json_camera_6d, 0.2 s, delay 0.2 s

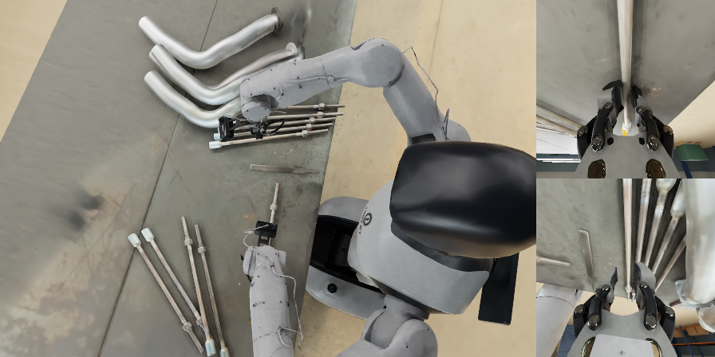R -34 -161 1064, -1 24 97, -13 -96 24, 28. L -10 280 1032, -1 24 97, 99 16 -3, 12. Camera 1086, 1 -24 -97
{"right": {"position": [-0.034, -0.161, 1.064], "rotation": [-0.991, 0.127, -0.042, -0.133, -0.962, 0.240], "gripper": 0.028}, "left": {"position": [-0.010, 0.280, 1.032], "rotation": [0.165, -0.957, 0.239, 0.986, 0.162, -0.033], "gripper": 0.012}}

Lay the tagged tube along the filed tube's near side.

{"right": {"position": [-0.034, -0.160, 1.064], "rotation": [-0.991, 0.126, -0.041, -0.133, -0.962, 0.240], "gripper": 0.027}, "left": {"position": [-0.010, 0.271, 0.998], "rotation": [0.165, -0.957, 0.239, 0.986, 0.161, -0.033], "gripper": 0.000}}
